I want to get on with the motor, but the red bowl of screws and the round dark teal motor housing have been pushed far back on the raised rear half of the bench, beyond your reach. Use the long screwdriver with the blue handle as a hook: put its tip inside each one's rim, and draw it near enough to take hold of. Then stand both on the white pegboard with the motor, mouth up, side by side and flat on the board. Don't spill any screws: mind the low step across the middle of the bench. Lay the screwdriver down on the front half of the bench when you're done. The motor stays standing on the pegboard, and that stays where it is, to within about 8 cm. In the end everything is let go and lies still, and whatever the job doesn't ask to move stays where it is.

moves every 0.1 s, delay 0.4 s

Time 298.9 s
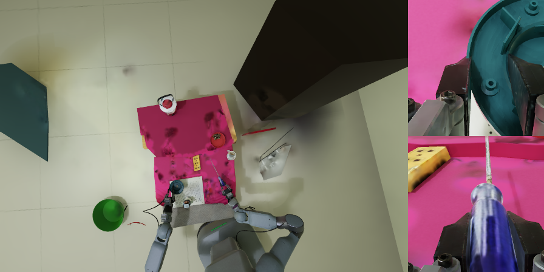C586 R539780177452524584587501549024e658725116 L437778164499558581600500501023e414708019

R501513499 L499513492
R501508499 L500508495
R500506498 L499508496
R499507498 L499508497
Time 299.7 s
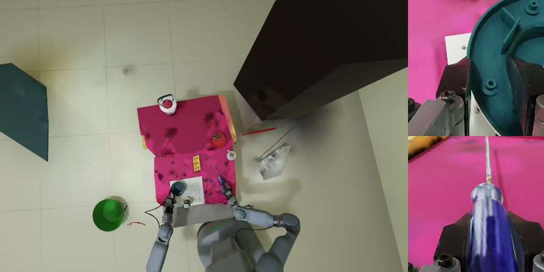C586 R539790177452524584587498550024e656730115 L437786159501558581600499499023e415710015

R500504498500500500537 L501505498500500500524
R500502498500500500537 L501503498500500500524
R500502498499500500533 L501503498500500500521
R500502499499500500514 L501503498499500500506
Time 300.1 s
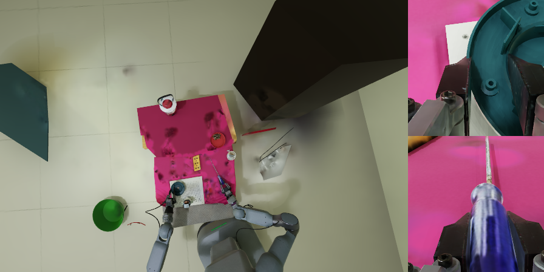C586 R539792177452524584587498550024e655731114 L437788158501558581600499500022e415710015

R500502499 L501503498
L501501499
hold
hold
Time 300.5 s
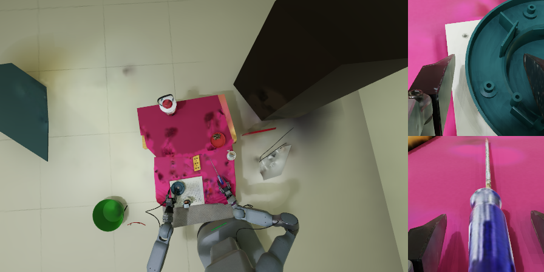C586 R539792177452524584587499550059e655731114 L437789158501558581600499500045e415710015

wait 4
R500494500 L500496499
R500487500 L500492498
R501473503 L497480495
R501462507500501501500 L493470493
R501461519497503502500 L487459489502500501516
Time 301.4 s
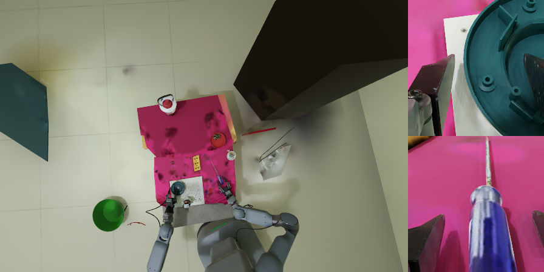C586 R539792176452524584587499550059e655730114 L438789158501559581600499500045e415710015

R502466529493505502500 L484455485502501501516
R504473537493506502491 L482459485501500501540
R503480538493506503491 L484465488501500500532
R505487538493506502494 L487470489501500500521
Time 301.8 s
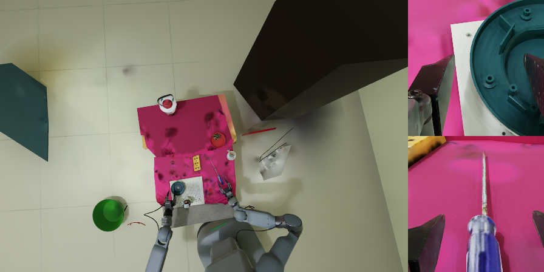C586 R540783179454528584588501548059e657725116 L436780154501559581600499500049e415705009

R506487540493507501493 L488477492501500501517
R507488540493507502494 L493483495501500500512
R506487540493507502500 L495487496500500500509
R506489540492507502493 L496491498
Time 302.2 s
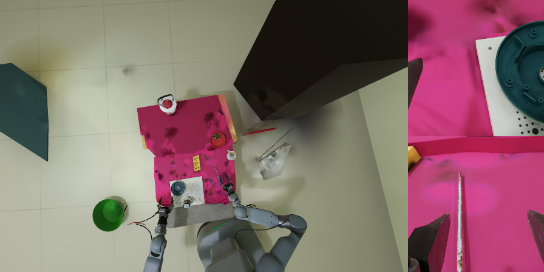C586 R542778190460537583591508541052e658721119 L430768148501559581600499500087e415699001

R506487541493507502494 L498494501
R507488542493507502500 L499497501
R507489541492508502494 L499498501
R508489542492508501495 L499497501
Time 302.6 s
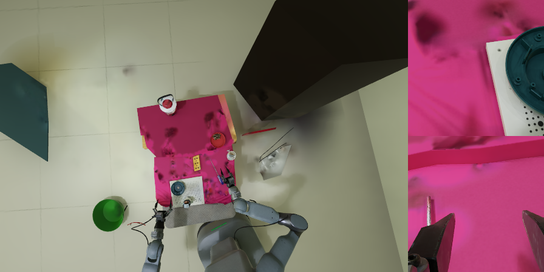C586 R544776205467548581594514530045e655720123 L427763145501559581600499500101e416696000

R508488541492508501500 L499497501
R509489542492508502493 L499498500
R508489542492508502494
R509490539493507502495e477508515
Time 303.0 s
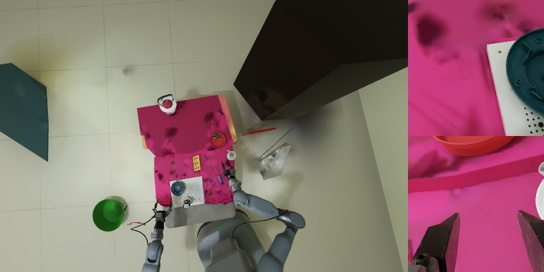C586 R547773221474559576596520517037e650721129 L427762146501559581600499500101e416695000

R506491526496505501500e485506509
R506494522496505501495
R504495521496504501500
R505493522496504501500
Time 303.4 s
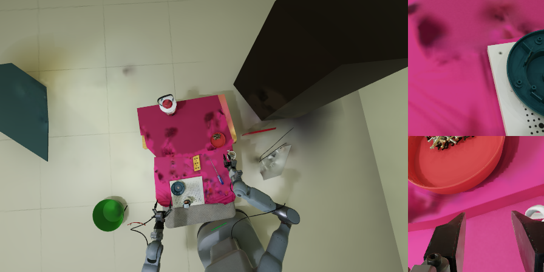C586 R549771234479567571597523507031e643723134 L427762146501559581600499500101e416695000

R505494518497504501500
R503495515498503501500
R503496511498502500500
R503496510498502500500
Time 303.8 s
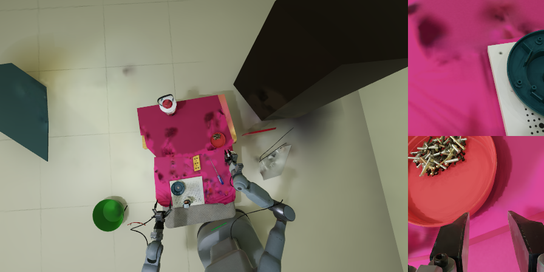C586 R550770242482572567597524500026e637725138 L427762146501559581600499500101e416695000

R502495510
R502496509499502501500e496492507
R502496509498502501500e497490507
R503496508
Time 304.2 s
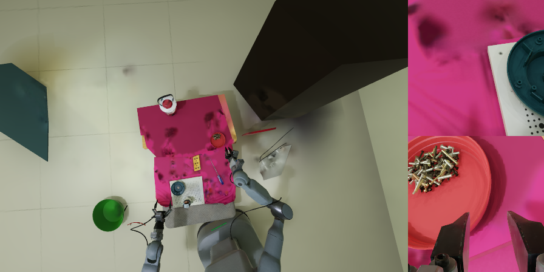C586 R551770247484575565597524495026e633724140 L427762146501559581600499500101e416695000

R503496505
R500498501
hold
hold
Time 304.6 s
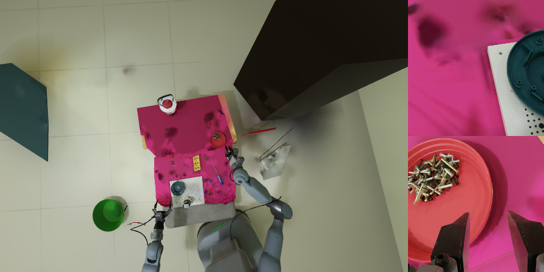C586 R552769250485576563596525493026e631722142 L427762146501559581600499500101e416695000

R500498501
hold
hold
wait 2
R499503503
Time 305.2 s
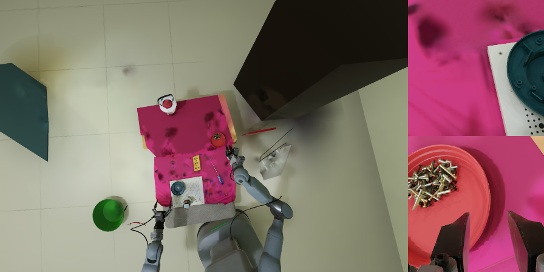C586 R552768250485576563597525493026e631722143 L427762146501559581600499500101e416695000

R499506506
R498514512
R498519518
R497524519
R499525519
R500523515e489498506
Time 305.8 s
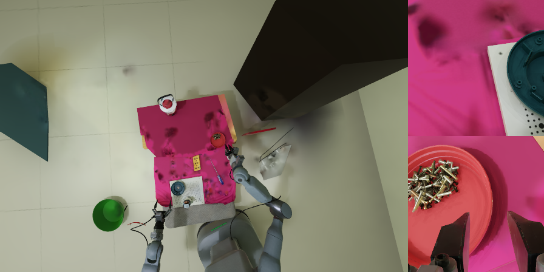C586 R551770253485576563596525493026e629723144 L427762146501559581600499500101e416695000

R501521512e491497505
R501516509
R501513506
R501508504
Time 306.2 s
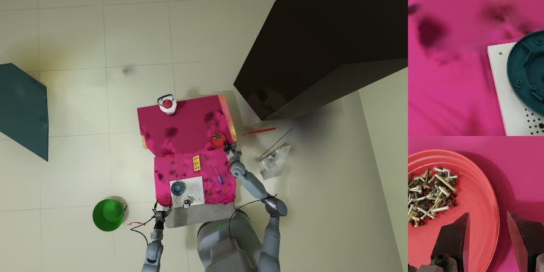C586 R549778259485576563596525493026e624724145 L427762146501559581600499500101e416695000

R501505503
R500502501
hold
R500500501500500500486
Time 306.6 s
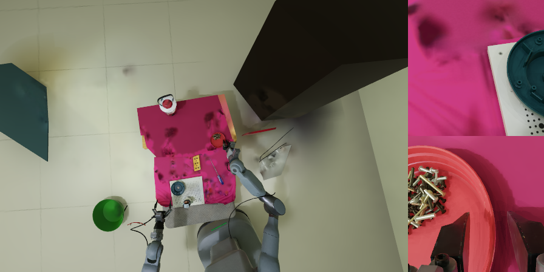C586 R549784262485576563597525493026e621724147 L427762146501559581600499500101e416695000

R500500501500500500486
R500499500500500500490
R500499500
hold
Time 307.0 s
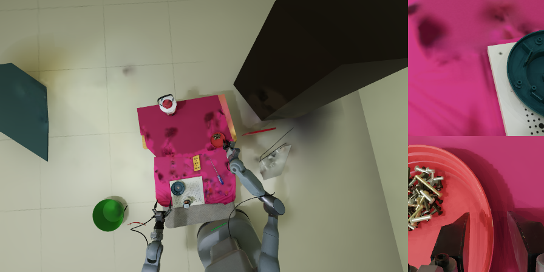C586 R549785262485576563596525492024e621724147 L427762146501559581600499500101e416695000

hold
hold
R501500500500500500494
R501500500500500500494
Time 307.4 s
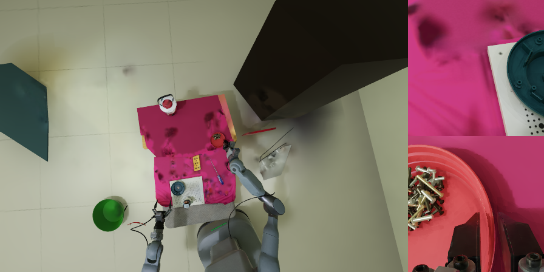C586 R549785262485576563597525493013e621724147 L427762146501559581600499500101e416695000

hold
hold
hold
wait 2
R500500500500500500496
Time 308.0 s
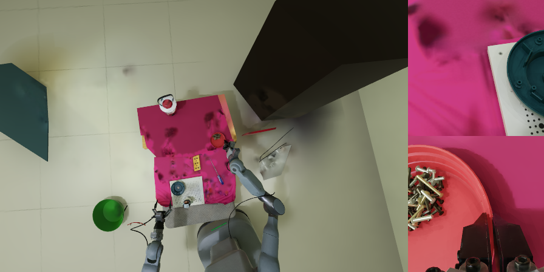C586 R549785262485576563597525493004e621724147 L427762146501559581600499500101e416695000

hold
hold
hold
hold
hold
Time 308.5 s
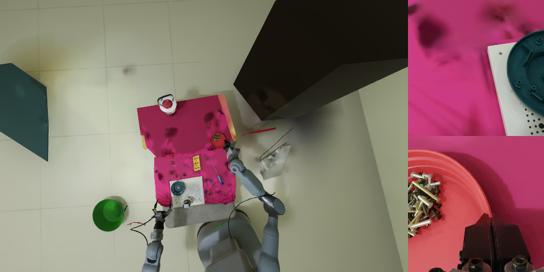C586 R549785262485576563597525493002e621724147 L427762146501559581600499500101e416695000

hold
R500497500
R500493500
R499486500
R498479502e504488504
R498479502e504487504
R500484502
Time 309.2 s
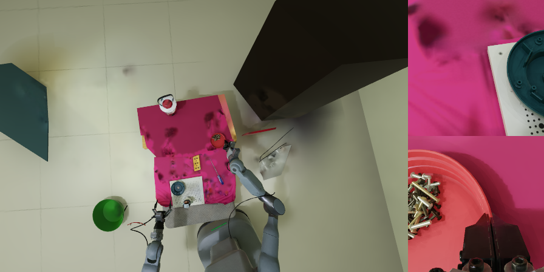C586 R550785262485576563597525493002e621724147 L427762146501559581600499500101e416695000

R499493500
R498497500
R499498501
R499498501
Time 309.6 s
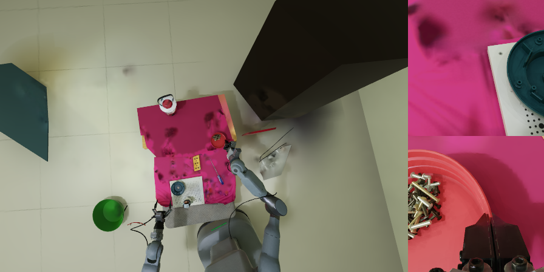C586 R550779262485576563597525492002e622721148 L427762146501559581600499500101e416695000

R499498500
hold
hold
hold
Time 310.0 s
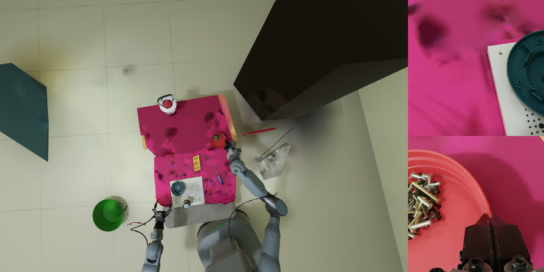C586 R550778263485576563597525493002e622720148 L427762146501559581600499500101e416695000

hold
R497498496
R495495491500499500499
R488492480500497500499
R484490472500496500499
R485492477500496500499
R485494477501496500499
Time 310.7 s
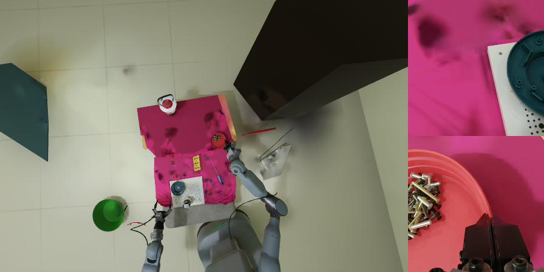C586 R549777261485576563597525493002e623720148 L427762146501559581600499500101e416695000

R485496472500497500499
R481498468500496501499
R480498468500495501499
R483501468500496500499
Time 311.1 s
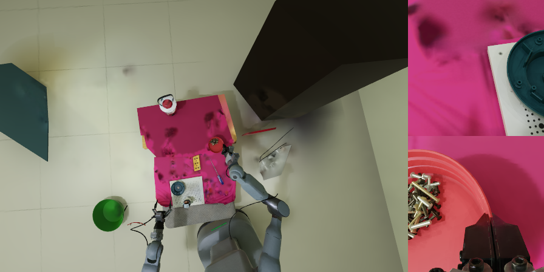C586 R544774253483576562597524497002e626720146 L427762146501559581600499500101e416695000

R481501468500496500499
R481502466500496500499
R481502466500496500499
R481503466500496500499
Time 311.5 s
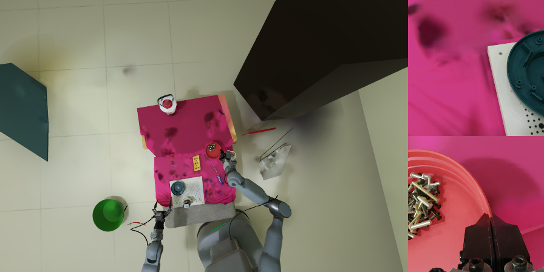C586 R537773239479576561597525502002e629721144 L427762146501559581600499500101e416695000

R481502466500496500499
R480502465500496500499
R479502466500496500499
R480503466500496500499
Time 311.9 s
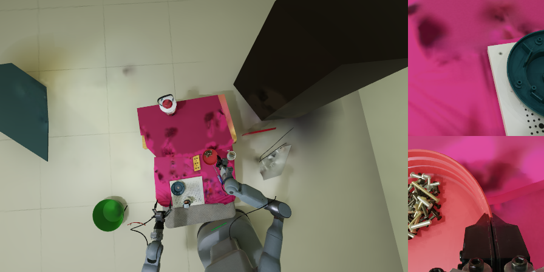C586 R531773228476576561597525506002e630723143 L427762146501559581600499500101e416695000

R480502466500496500499
R480502466500495500499
R480502466500495500499
R481502466500496500499
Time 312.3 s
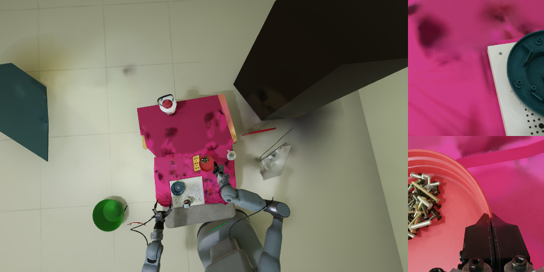C586 R524774216474576559596525511002e629725142 L427762146501559581600499500101e416695000

R480502465500496501499
R480502465500496501499
R481503465500496500499e489501504
R480502466500496500499e488500506
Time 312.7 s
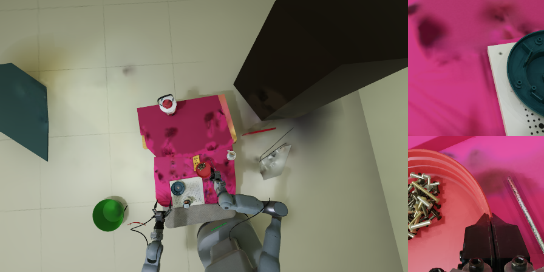C586 R516774201471576558596524516002e627727142 L427762146501559581600499500101e416695000

R480501467500496500499
R479500467500496500499
R481501468500496500499
R482507470500496500499
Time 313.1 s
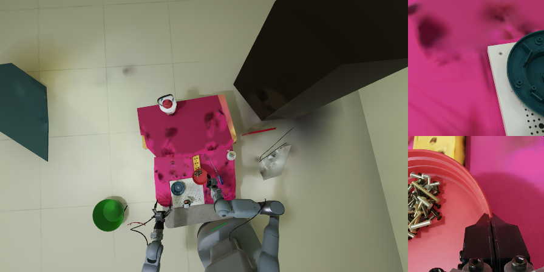C586 R509775189468576556595525520002e623729143 L427762146501559581600499500101e416695000

R485512473e487502503
R489512478e490499504
R493511487
R494512491
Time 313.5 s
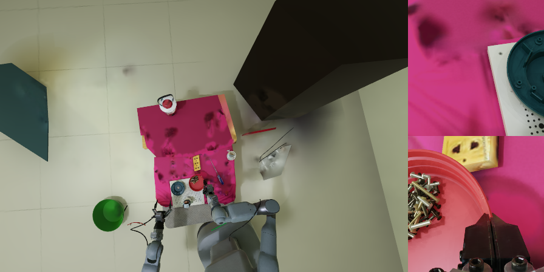C586 R502776177465576555594525525002e618731144 L427762146501559581600499500101e416695000

R496514492500499500499
R497512493e499498502
R498510496e499495503
R498508498
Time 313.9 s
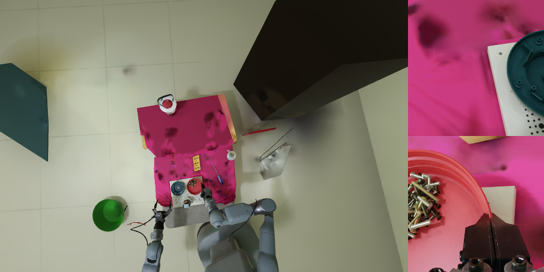C586 R498780170465576555593525526002e614732145 L427762146501559581600499500101e416695000

R499508499
R498507498
R499506498
R499505498e500494504
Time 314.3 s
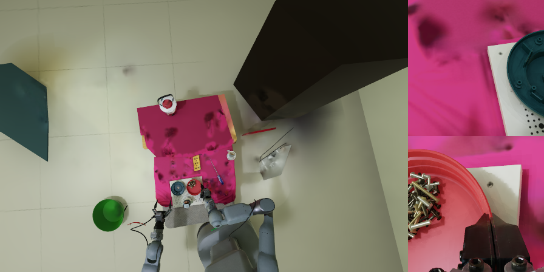C586 R497785167464576554593525527002e613732145 L427762146501559581600499500101e416695000

R499505499e500493505
R500503501500500500520
R501501502500500500520
R501500501500500500516
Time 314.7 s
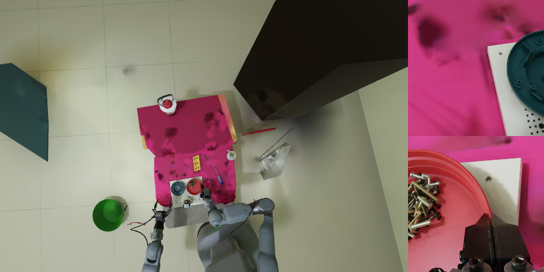C586 R497787167464576554593525527002e613733145 L427762146501559581600499500101e416695000

R501501500500500500505
hold
hold
hold
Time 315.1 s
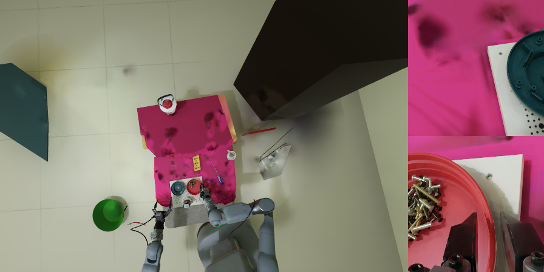C586 R496788167464576554593525527018e612731146 L427762146501559581600499500101e416695000

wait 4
R501496500
R502492499
R506481497
R509471496
R515461493501500501524e511477509
R519456489500499501524e514472510
